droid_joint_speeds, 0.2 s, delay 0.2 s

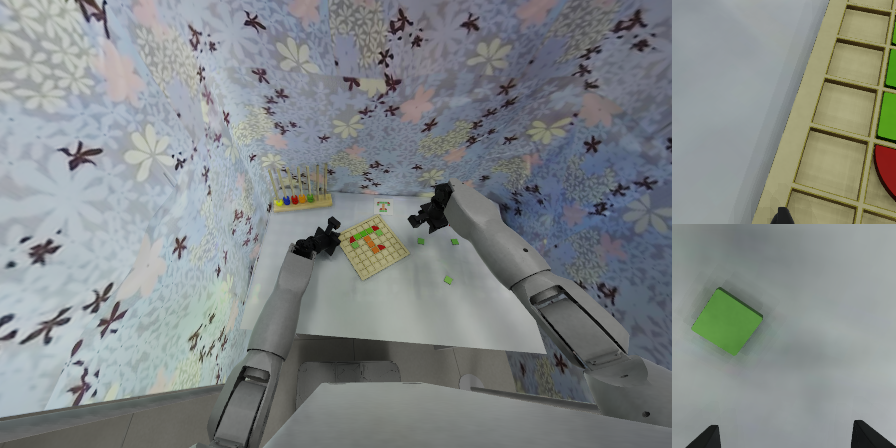R joints -30 -31 35 68 50 6 82, 628 -302 61, -1 -1 -100, 93 36 -1, 49. L joints 4 6 -12 -75 -12 15 35, 614 50 19, 60 -59 -55, -71 -71 -1, 0. Torso joints -205. Base. Camera 162 61 824, 53 0 -85, -1 -100 0

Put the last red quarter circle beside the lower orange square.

[-0.14, -0.05, -0.01, -0.33, 0.00, 0.28, -0.08, 0.46, 0.00, 0.00, 0.00, 0.00, 0.00, 0.00, 0.00, 1.00, 0.000, 0.000, 0.000, 0.00]
